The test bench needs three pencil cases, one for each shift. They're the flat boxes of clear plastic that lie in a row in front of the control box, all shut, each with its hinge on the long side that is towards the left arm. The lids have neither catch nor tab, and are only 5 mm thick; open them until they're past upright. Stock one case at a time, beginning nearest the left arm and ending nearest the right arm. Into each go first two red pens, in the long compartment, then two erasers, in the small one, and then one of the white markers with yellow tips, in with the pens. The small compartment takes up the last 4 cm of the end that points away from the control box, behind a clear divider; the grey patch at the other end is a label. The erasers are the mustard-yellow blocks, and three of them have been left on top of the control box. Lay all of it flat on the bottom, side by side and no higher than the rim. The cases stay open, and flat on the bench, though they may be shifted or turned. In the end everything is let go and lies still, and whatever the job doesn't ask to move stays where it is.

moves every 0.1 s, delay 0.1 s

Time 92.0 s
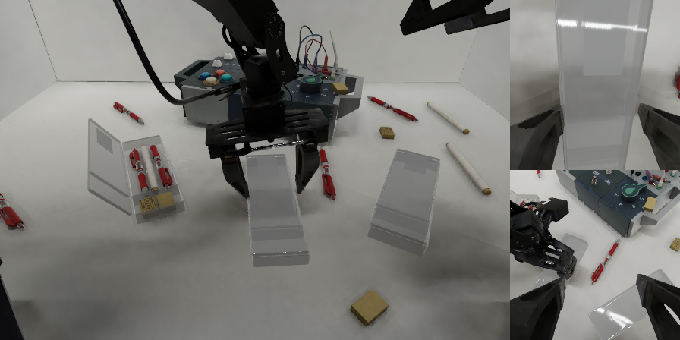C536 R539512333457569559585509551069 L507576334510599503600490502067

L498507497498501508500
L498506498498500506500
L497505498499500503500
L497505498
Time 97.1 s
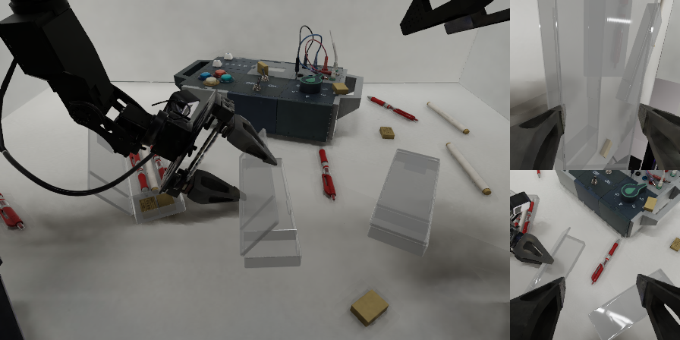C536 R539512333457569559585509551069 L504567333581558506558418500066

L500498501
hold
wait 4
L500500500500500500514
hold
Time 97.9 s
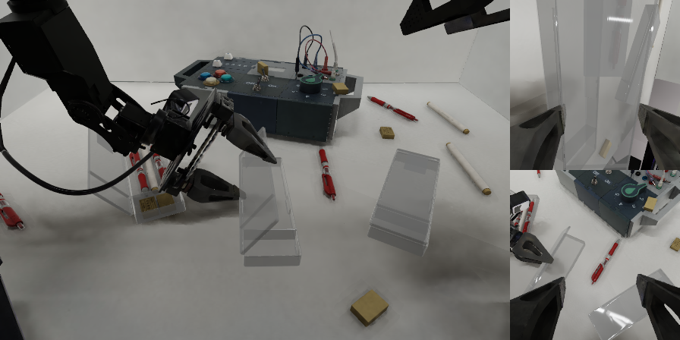C536 R539512333457569559585509551069 L503566333582557507558418499066

hold
hold
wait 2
L495497500
L490494499
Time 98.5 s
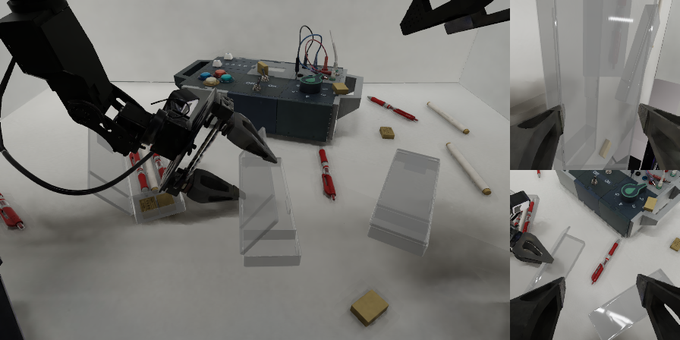C536 R539512333457569559585509551069 L503566333582557507557418499067

L491490500500500508500
L496487500499500516500
L503489499499501522500
L509491499500502524500
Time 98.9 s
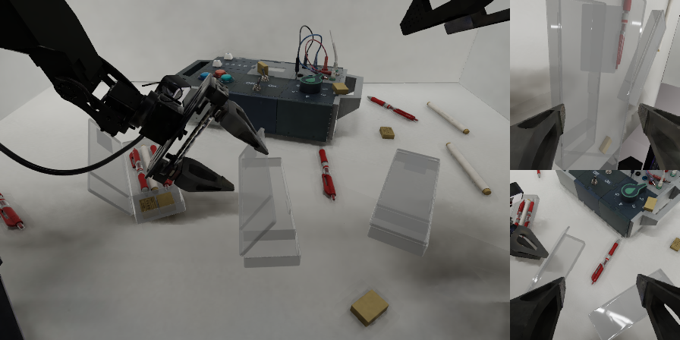C536 R539512333457569559585509551069 L500563333572569506569428504067

L516503502502503524500
L520514505504504524500
L516517506503505524500
L509518505503505524500
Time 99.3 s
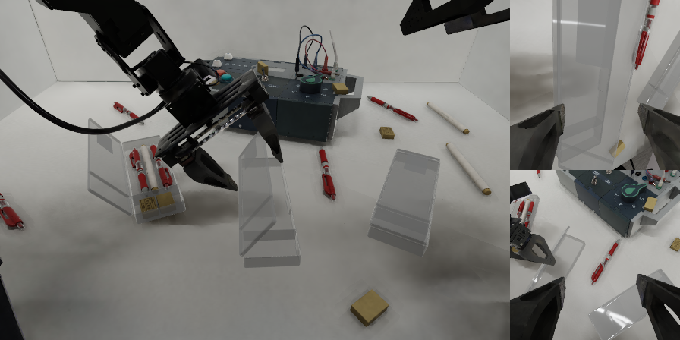C536 R539512333457569559585509551069 L503565332553585504585447506067

L504515505503505524488
L504513505503506524488
L505507505503506516478
L507503505503506508485
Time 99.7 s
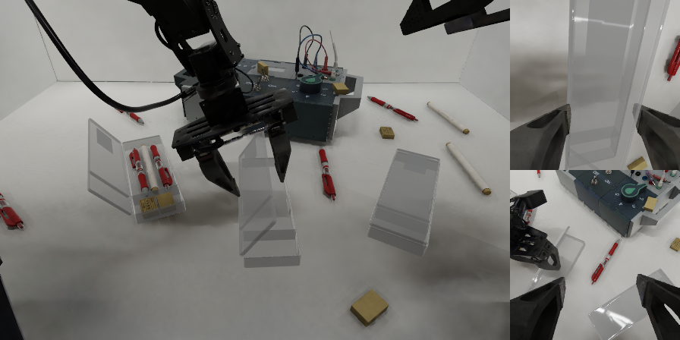C536 R539512333457569559585509551069 L503571331525597501597475505050

L506500505503503502484
L505498504502501500491
L504493503501500499485
L503488503501500499488
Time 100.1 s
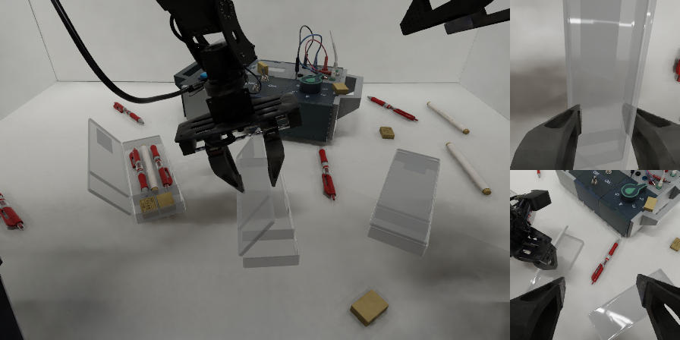C536 R539512333457569559585509551069 L502571332523597502597477502034

L501486503502500499484
L498486503502500499490
L496488504502499499489
L493492503501499499493
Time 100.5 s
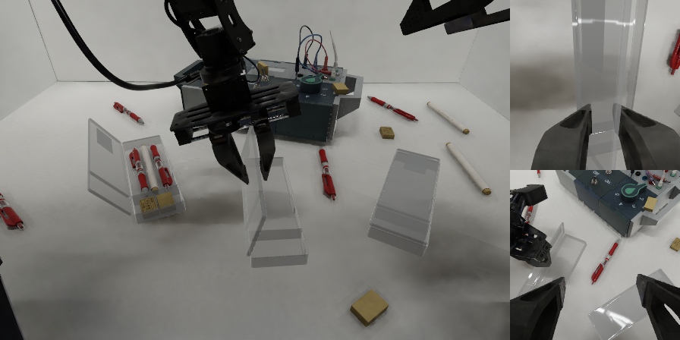C536 R539512333457569559585509551069 L501567332523597502597477501016

L492495503501499499493
L492497502
L492499502501499499490
L491500503501499499493
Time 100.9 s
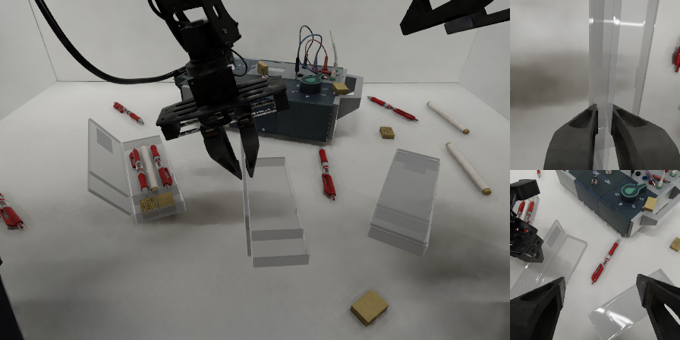C536 R539512333457569559585509551069 L497565331523597501597477501004

L493501504502499492500
L495502504502499485500
L495503504502497481500
L495504504501495480496
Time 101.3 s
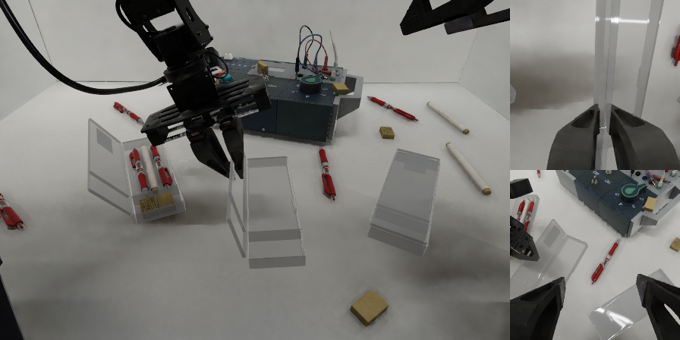C536 R539512333457569559585509551069 L495565331534594501594466497004

L495505504501494480496
L495506504500493480496
L497507503498493487524
L499505502497494494524
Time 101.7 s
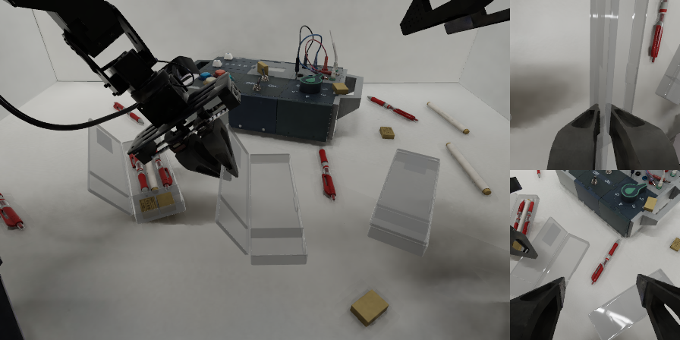C536 R539512333457569559585509551069 L494565333557582506582443497009

L500505500497497499518
L500506498
L500506498
L500505499
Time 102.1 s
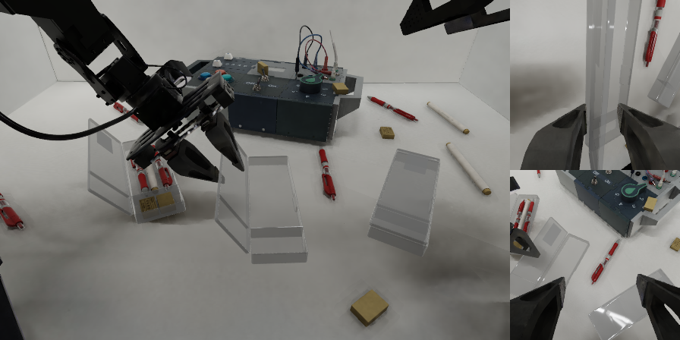C536 R539512333457569559585509551069 L494565333558581505581441500027

L500503500
L494494500
L489484500
L486469502
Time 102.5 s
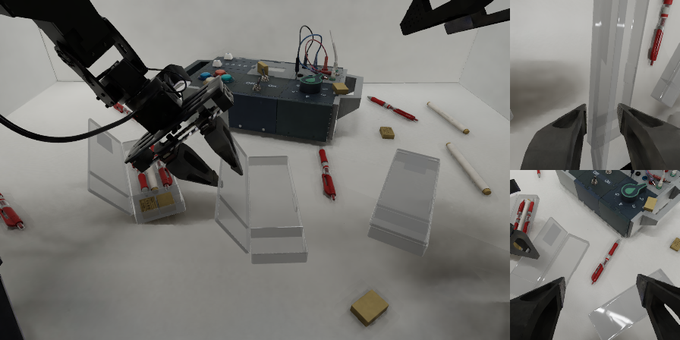C536 R539512333457569559585509551069 L493565332558582504582442502027

L485459501
L491455500
L495455499502502500500
L499470502503502500500
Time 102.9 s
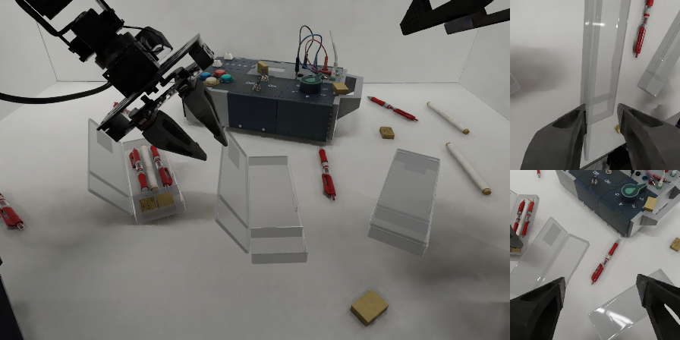C536 R539512333457569559585509551069 L489552331558582504581442504027

L500483505503502500500
L501493506
L501494506
L502495506
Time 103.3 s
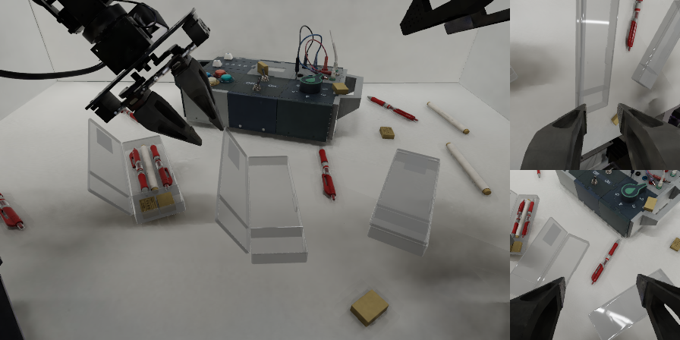C536 R539512333457569559585509551069 L488548330557582503582443501027

L502495506
L501496505
L500497503
L500499502
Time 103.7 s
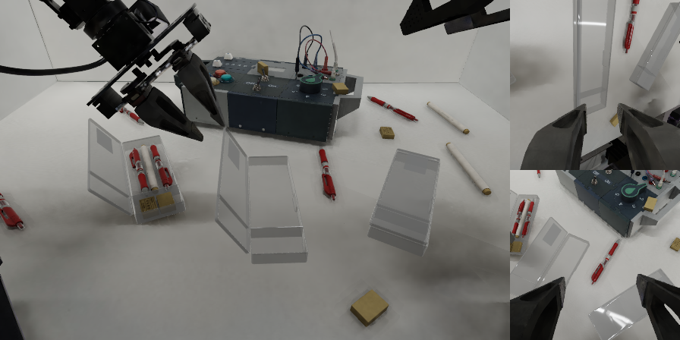C536 R539512333457569559585509551069 L489547331558582504582442501027

hold
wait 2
L497490504500499500500
L495479507500499501500
L487483519498496504500
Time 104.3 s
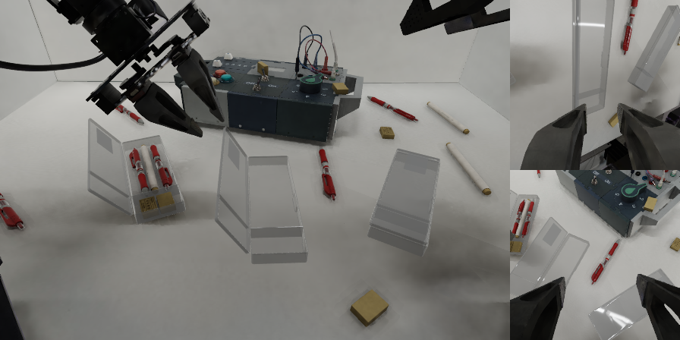C536 R539512333457569559585509551069 L488544333557582505582442502027

L480493527496495506500
L477501530496494507500
L476507530495494507500
L476510531495494507500
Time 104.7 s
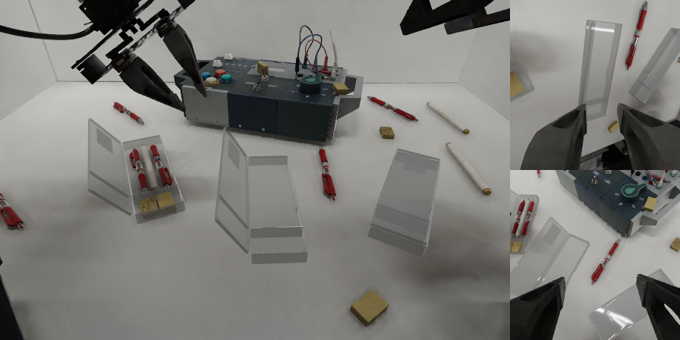C536 R539512333457569559585509551069 L481542343551586505585449511027

L475512532495494508500
L482509523496496506500
L483509523497496505500
L481510526497495506500
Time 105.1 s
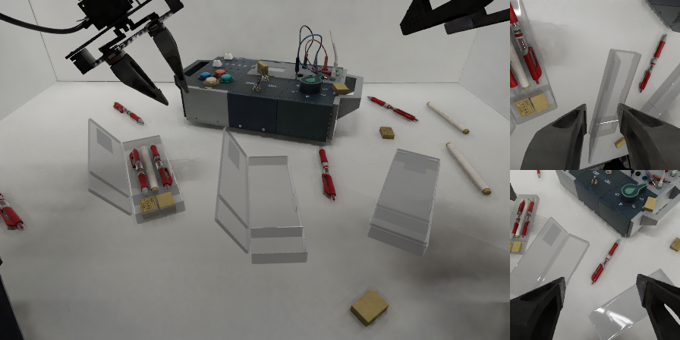C536 R539512333457569559585509551069 L474545352544590504588456518027

L476511532496493507500
L482508524497495505500
L481509524497495505500
L480509526497495506500
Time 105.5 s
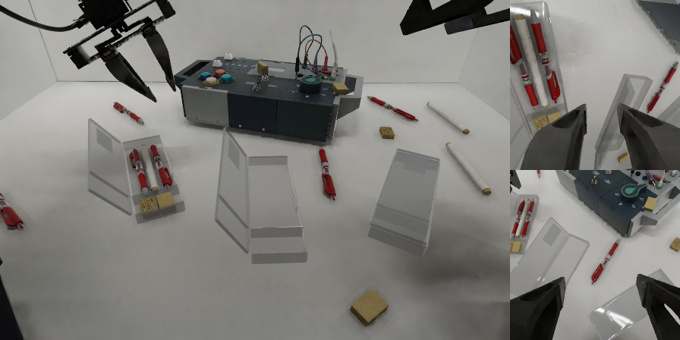C536 R539512333457569559585509551069 L466548362538592504589463527027

L476510532497493507500
L482507524498495505500
L481508524498495505500
L480508527498495506500
